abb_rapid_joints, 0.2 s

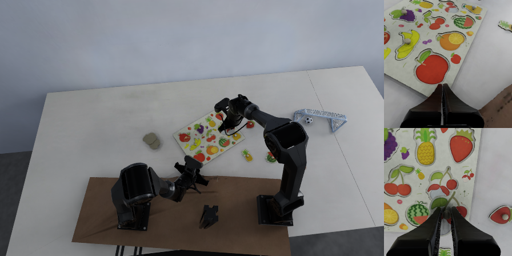R joints 22 113 -74 1 46 -15, 371 -149 71, 11 4 -99, 58 -82 3, 11. L joints -67 105 -23 -50 -39 12, 191 14 16, 61 -41 -68, -55 -83 0, 0. Camera -98 40 976, 46 -1 -89, -3 -100 -1
T_ROB_R: MoveAbsJ [21.6,113.0,-73.8,1.0,46.3,-15.0], vmax, fine, tool0;
T_ROB_R: g_MoveTo 10.8;
T_ROB_L: MoveAbsJ [-67.2,105.1,-22.9,-50.0,-39.0,12.4], vmax, fine, tool0;
T_ROB_L: g_MoveTo 0.0;

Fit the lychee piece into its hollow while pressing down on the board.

T_ROB_R: MoveAbsJ [23.9,115.6,-77.8,-0.3,46.8,-10.0], vmax, fine, tool0;
T_ROB_R: g_MoveTo 0.0;
T_ROB_L: MoveAbsJ [-67.3,105.5,-22.5,-50.4,-36.9,12.4], vmax, fine, tool0;
